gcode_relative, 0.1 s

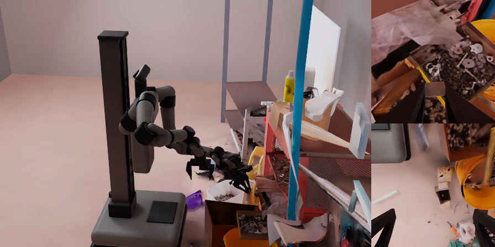R 310 -186 46, 3 -2 -100, 100 0 3, 89. L 550 -77 -79, 66 -38 -65, -50 -86 0, 22. Camera 473 -2130 1273, -11 90 -43, 99 12 0

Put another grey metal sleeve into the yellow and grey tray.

T2 G91 G1 X-3.1 Y-6.3 Z-6.5 A0.0 B-0.1 C-0.8 S0.0
